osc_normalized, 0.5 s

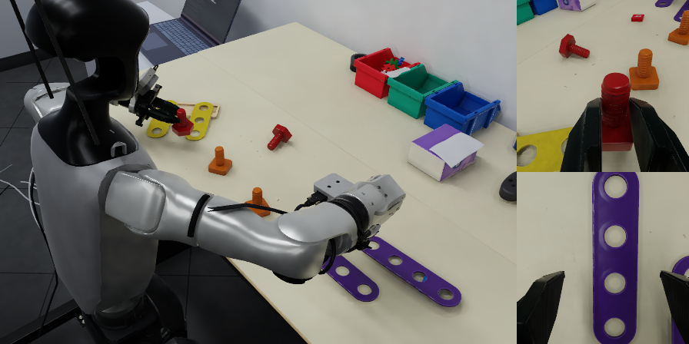R 295 -209 63, -1 41 -91, 100 -1 -1, 72. L 277 273 86, 57 -77 -28, -82 -56 -13, 20. Camera -188 -595 708, 49 61 -63, 78 -63 0

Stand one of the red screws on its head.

[-0.003, -0.001, 0.003, 0.000, 0.000, 0.000, -0.72, -0.019, 0.057, -0.038, -0.131, 0.099, 0.119, 1.00]
